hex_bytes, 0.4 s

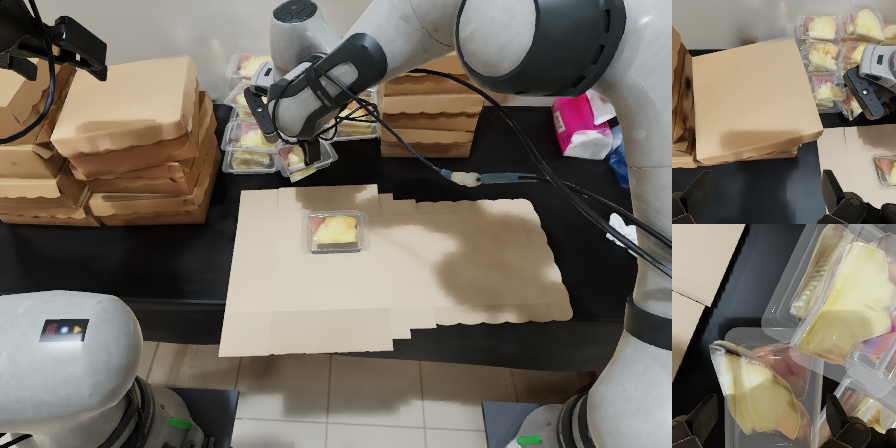R -100 668 700, -8 98 17, -43 -19 88, 89. L -349 312 472, 1 87 50, 100 1 -5, 89. Camera 724, -2 81 59, 100 3 0

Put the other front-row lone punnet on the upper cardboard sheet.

8017FD8BC800800800010800800800800800800000
